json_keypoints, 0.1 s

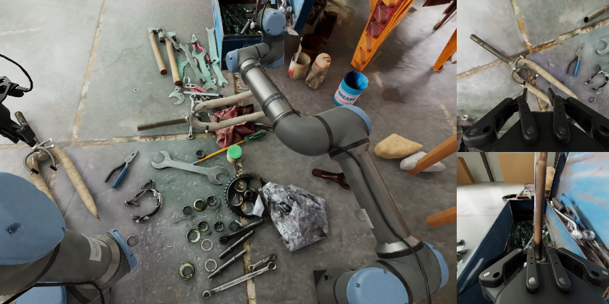R 1076 -189 173, 88 4 -46, 5 -100 0, 19. L 427 570 181, -1 0 -100, -26 -97 1, 48. Camera 12 -6 880, 47 -4 -88, -2 -100 4
{"right": {"points": [970.1, -194.0, 228.5, 1075.3, -169.4, 172.7, 1077.2, -208.6, 172.8]}, "left": {"points": [427.7, 570.9, 300.6, 417.9, 537.5, 180.8, 435.4, 603.5, 180.4]}}

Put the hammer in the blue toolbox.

{"right": {"points": [970.8, -194.5, 225.8, 1076.4, -179.7, 169.8, 1077.3, -199.7, 169.9]}, "left": {"points": [427.8, 570.9, 300.7, 418.0, 537.5, 180.9, 435.4, 603.5, 180.5]}}
